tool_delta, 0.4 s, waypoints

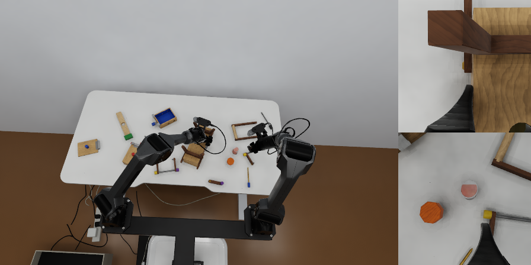R 299 1057 485, -30 91 30, 84 10 54, 48. L 35 1143 563, 14 94 32, 93 -1 -38, 84. Camera 1200, 2 89 46, 100 -2 0

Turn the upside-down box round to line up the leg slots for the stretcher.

R500500500500500500501 L507509501493500523493
